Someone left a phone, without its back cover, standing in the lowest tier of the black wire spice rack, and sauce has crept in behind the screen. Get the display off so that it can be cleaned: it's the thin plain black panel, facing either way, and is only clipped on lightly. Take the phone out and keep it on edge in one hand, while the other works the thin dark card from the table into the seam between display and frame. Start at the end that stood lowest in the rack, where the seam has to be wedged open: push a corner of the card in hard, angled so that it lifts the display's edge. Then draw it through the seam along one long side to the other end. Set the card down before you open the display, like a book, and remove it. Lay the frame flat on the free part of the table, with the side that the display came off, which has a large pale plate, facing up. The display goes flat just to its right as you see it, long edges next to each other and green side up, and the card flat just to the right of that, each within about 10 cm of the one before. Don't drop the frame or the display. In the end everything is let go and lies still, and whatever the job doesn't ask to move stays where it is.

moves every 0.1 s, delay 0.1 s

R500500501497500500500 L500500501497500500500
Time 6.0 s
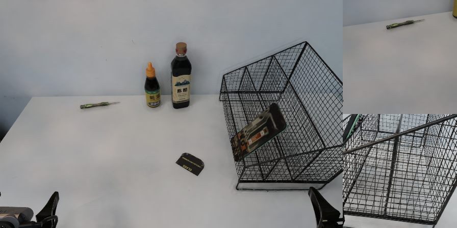C547 R576600292502529596599489501100 L428598294499536593598517495100

R500500502493500500500 L500500501494500500500
R500498505484500501500 L500498503486499500500
R500495507476500501500 L501495505480499500500
R499494509469500501500 L501495507472499500500
R498495510465500502500 L501495508467499500500
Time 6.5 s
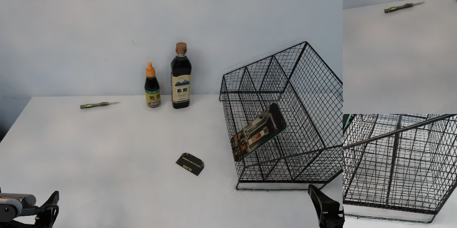C547 R576599293502548588599490504100 L428599295498552585598517492100

R474490504474491505500 L512495511470503495486
R450484497485483508500 L523495512475507490486
R434481494490480510500 L535494514481508485475
R431480494489481510500 L541492515485507482481
R429482498485486507500 L544491516487504480473
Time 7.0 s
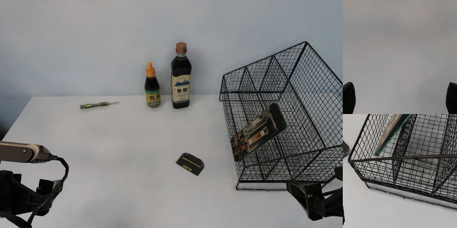C547 R559593293480571568597504525100 L435597299509579560598504481073

R428485501482489505500 L545491516487503479481
R427493506480497502500 L543491515488501480477
R427499510479503499500 L540492514489499481485
R431512516478514497500 L527494509493499487492
R436521523480522494500 L515497504496499492500
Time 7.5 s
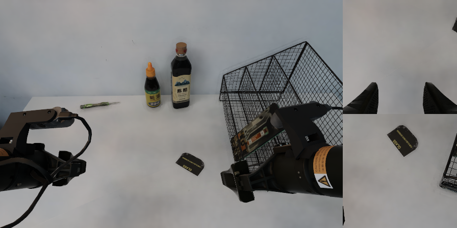C547 R527589295469584544594518530100 L451594305530583547595476480037

R448535530484530491500 L508498501498500496500
R457542535487535490500 L505499501
R471550540491538489500 L504499501
R480555542494539488500 L504499501
R490558543498538488500 L504499501
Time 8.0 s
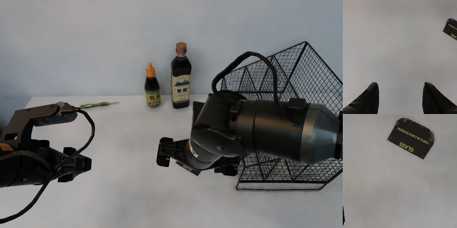C547 R506606310496595531598509483100 L453594305533582546594472481036

R498560544500537489500 L504499502
R503548536502530491500 L504499501
R506536529502523493500 L504499501
R506517517502512495500 L504499501
R505506509501505497500 L504499502
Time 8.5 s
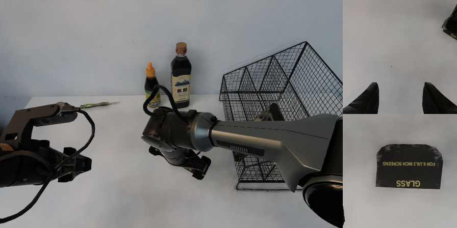C547 R503628324520595526582498443100 L453594305533582546594472481036

R505500504501502497500 L504499502
R505499503 L503498501
R505500502 L503498501
R505500502 L503499501
R505500502 L503499501
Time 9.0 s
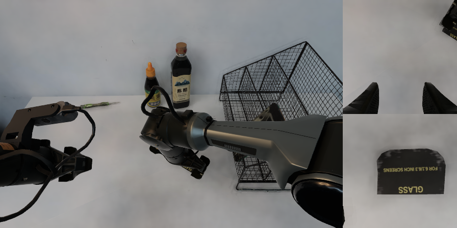C547 R503629325521594526581498441100 L454594305534582545594472481036

R504500502 L502499501
R504500502 L502499501
R505500502 L502499501
R505500502 L502499501
R505500502 L502499501
R505500502 L502499501
R505500502
R504500502
R502500501
hold
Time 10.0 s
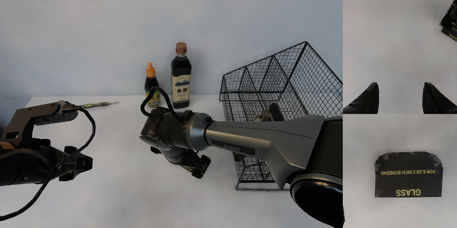C547 R504629325523594526581497441100 L454594305534582545594471481036

hold
hold
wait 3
R506505504
R512510508
R514520510
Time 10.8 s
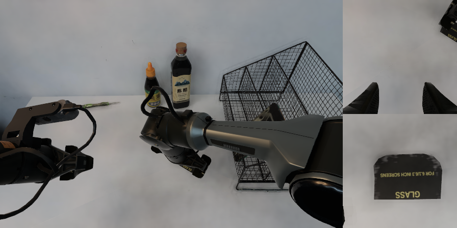C547 R505629326524594526580496441100 L454594305535582545594471481036

R512527509
R506528505
R501526502
R499521500499499501493
R499518500499499501493
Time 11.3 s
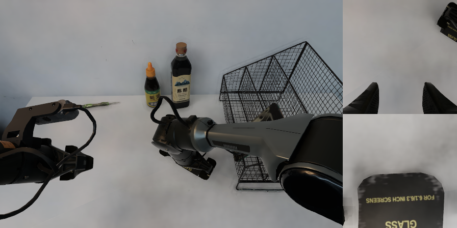C547 R509638329524593526580495441098 L454594305535582545594471481036

R499513500500499501495
R501513498
R502513497
R502513496
R503512495497499499470
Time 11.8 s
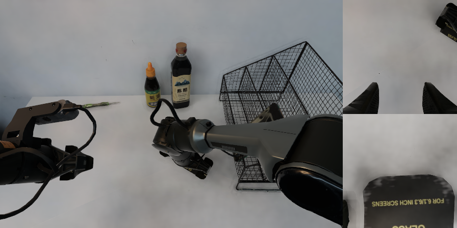C547 R508639330523593528580498440092 L454594305535582545594471481036

R503512495497499499470
R503512495497499499484
R503512495497500499487
R503512495497500499487
R503512495497500499487
R503508494
R503504495
R503492495
R503481495
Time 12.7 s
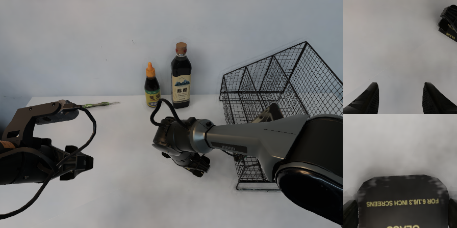C547 R508639330523593528580498441076 L454594305535582545594471481036

R502468493494493503490
R500456494492486509490
R497450494491477515490
R498451491489472518490
R496455490492468520490
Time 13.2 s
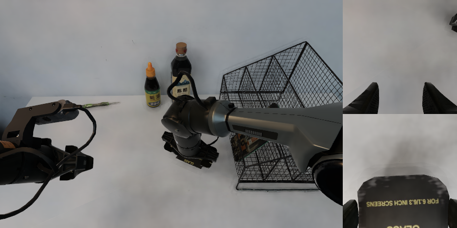C547 R510627327512597519589498454076 L454594305535582545594471481036

R494457490495466522490
R493459491500466523490
R493460492504466524490
R493462492508468524490
R493464493511469524490
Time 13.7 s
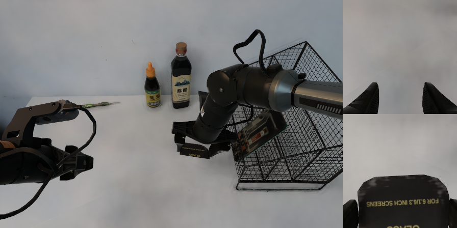C547 R510612323478597509597523497076 L454594305535582545594471481036

R493466493515471523490 L521496508494501490500
R494468494519472522490 L541491516488502481500
R494471495522474521490 L561486523483502471500
R495473496524476520490 L571483525481502467500
R496475496526479519490 L576483526479502464500
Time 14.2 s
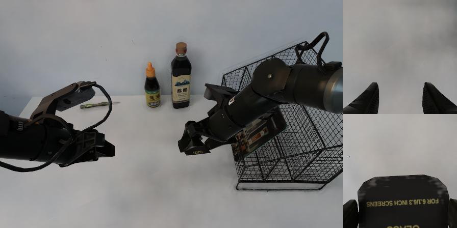C547 R509603318447584508579546540076 L468592311553579532585449486036

R497477497528481517490 L577480526479503464500
R497481498525485514490 L568490521483502472500
R498484500522489511490 L558500515488501481500
R499487502515495507490 L540507509494501490500
R499489503509499504490 L526509507499500496500
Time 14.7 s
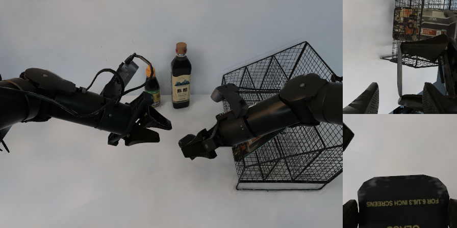C547 R508598315428568514556544570076 L497589320581558513558418503036

R500490503505501502490 L512505506
R500491503504501501490 L505502504
R500491503504501501490 L501499503
R500492503504501501490 L500499502
R500492503504501501490 L500499502
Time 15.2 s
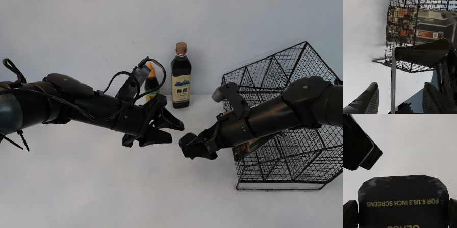C547 R508597315427567515554542572076 L502591321582556513556417504036

R500491503504501501490 L500499502
R500492502503502501490
R500492502503502501490
R500492502503501501490
R500492502503501501490
R500492502503501501490
R500492503503502501490
R500492503503502501490
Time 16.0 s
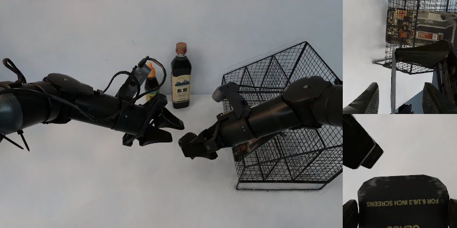C547 R508597316427567516554542572076 L502591322582556513556417503036

R500492503503502501490
R500492502503501501490 L502502500
R500492502503501501490 L505504501
R500492502503501501490 L511510502499499500500
R500492503503501501490 L516515503498499499500
R500492503503502501490 L521520505498499499495
R500493502503501501490 L523522505498499499495
R500494502503501501490 L519519505
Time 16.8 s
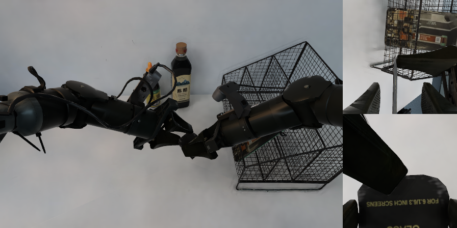C547 R508597316427566516554542573076 L508596322582556513555417505033

R500494502 L515515504
R500494501 L508508503
R500494501 L504503501499500500500
R500495501
R500495501
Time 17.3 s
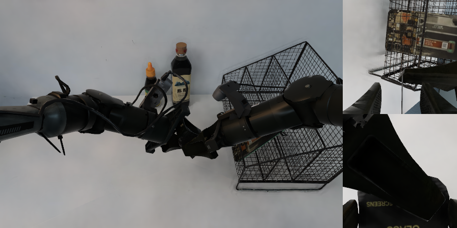C547 R508597316427566517554542573076 L513600324582555513555417506032

R500495501 L500502499499500500468
R500495501 L500502499499500500468
R500495501 L500502499499500500483
R500495501
R500496501 L499502499
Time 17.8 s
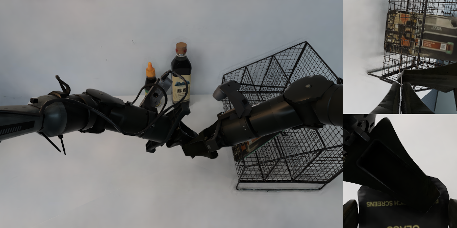C547 R508596316427566517555541573076 L513600324582555514555417507001

R499496501 L499502499
R499496501501500501523 L499502499
R500496501501500501523 L499502499
R500496501501500501515 L499502499
R501497501
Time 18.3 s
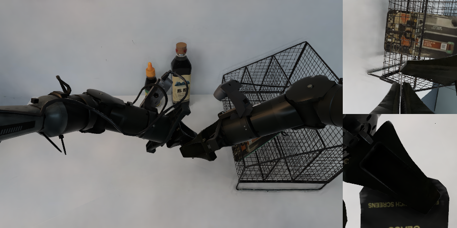C547 R508596316427566518555541573096 L513601324582555513555417507001

R508492499
R514487498
R528476495499504499500 L493496498
R538468492498506497500 L487492497
R548463496498519495486 L469489491504503503500
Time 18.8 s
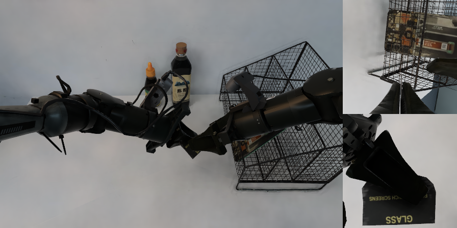C547 R514589317427565522557539572097 L513600324582555513555417507001

R553462502498530493486 L453487487509505506500
R556471507497539493482 L438493482516509511500
R558480510496543494488 L430499479521513515500
R559493513495544497483 L426503476522514519500
R559504513493544498488 L425505475522514520500
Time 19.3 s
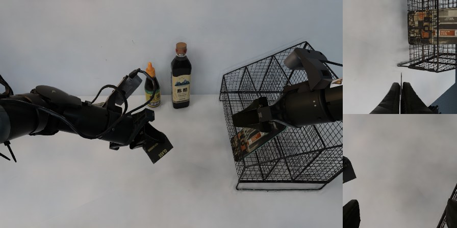C547 R535576317449572547585535538070 L491597320576562517565425487001

R559517510490536499488 L424505475520512522500
R560523508487528499493 L424505475518511522500
R550521504487514499500 L425506475516510524500
R538520499486503499500 L425506475514509525500
R520514498490498500500 L434506477509507522500
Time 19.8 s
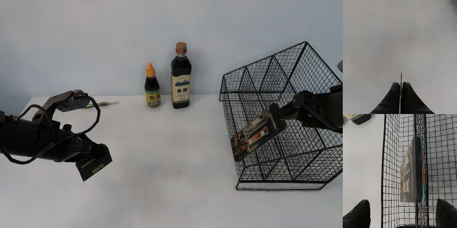C547 R559582321473580554593535495056 L459598312558577528579455459001

R507506499494497500500 L442506479505504520500
R501502501497499500500 L465505484501502512500
R500502501 L484503489500501506500
R500502501 L496502492
R500503501 L500502494
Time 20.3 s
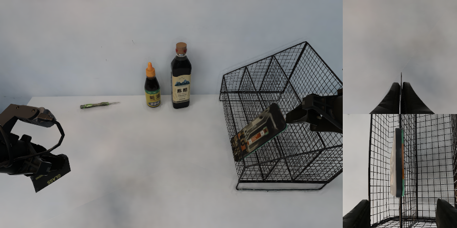C547 R562584320472583549593535495056 L442599308542585532584476452001

R500503501 L500502494
R500503501 L500502494
R501503501 L500502495
R500503501 L499501495
R500502501 L499501495
R500502501 L500502495
R501502501 L500502495
L500501495
L500501495
L500501495
L500502495
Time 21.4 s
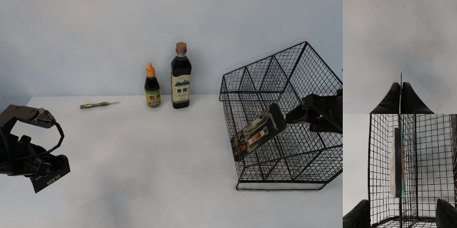C547 R562584320472583548593535494056 L441599308542585532584476452001

L500502495
L500501496
L499501496
L499501497
L500501497
L500501497
R497502505 L500501497499500500505
R494504511 L500501497
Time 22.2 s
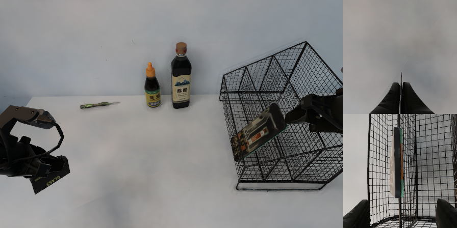C547 R562584320471583547593535494056 L441599307542585531584476452001

R488511522500499500495 L500501497
R483515533500498500495 L500501497
R483520532499498500491 L500501497
R484522528498498500493 L500501498
R489518518498499500494
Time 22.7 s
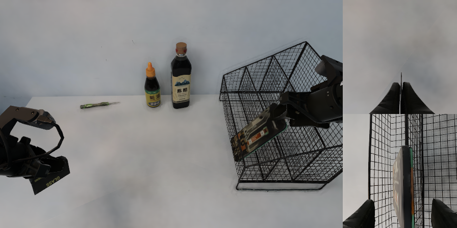C547 R557591329470585543593535495046 L441599307542585531584476452001

R492511512
R496504507
R497500505
R498498504502500501495
R498498504502500500495
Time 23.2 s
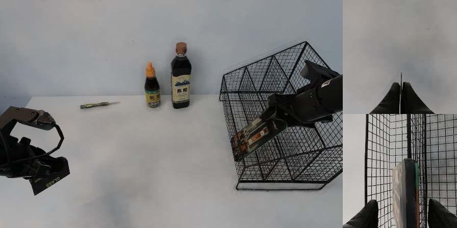C547 R555596332470587540594535494041 L441600307542585531584475452001

R498498503502500500490
R498498503502500500490
R498498503502500500490
R498498503502500500490
R498498503502500500490
